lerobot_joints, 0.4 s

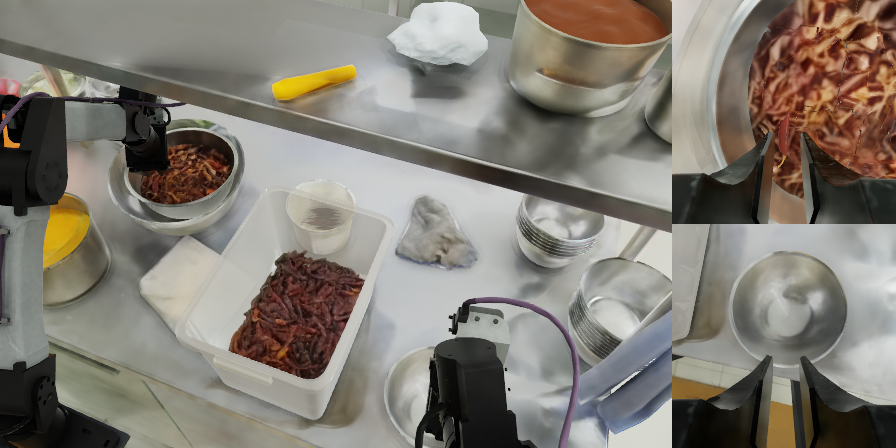R joints 32 49 25 -21 14 14, 222 -202 207, 71 16 -68, 21 -98 0, 21. L joints 16 135 96 -16 -13 -9, 511 479 105, 47 37 -81, 50 -86 -10, 21. Camera -61 -153 872, 58 23 -78, 37 -93 0
{"right_j1.pos": 31.6, "right_j2.pos": 48.5, "right_j3.pos": 24.7, "right_j4.pos": -20.9, "right_j5.pos": 13.8, "right_j6.pos": 13.6, "right_grip.pos": 25, "left_j1.pos": 15.9, "left_j2.pos": 135.2, "left_j3.pos": 95.5, "left_j4.pos": -16.2, "left_j5.pos": -12.9, "left_j6.pos": -8.9, "left_grip.pos": 24}

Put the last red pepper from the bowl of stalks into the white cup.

{"right_j1.pos": 31.6, "right_j2.pos": 48.5, "right_j3.pos": 24.7, "right_j4.pos": -20.9, "right_j5.pos": 13.8, "right_j6.pos": 13.6, "right_grip.pos": 26, "left_j1.pos": 16.1, "left_j2.pos": 135.2, "left_j3.pos": 95.2, "left_j4.pos": -16.3, "left_j5.pos": -12.5, "left_j6.pos": -9.1, "left_grip.pos": 25}
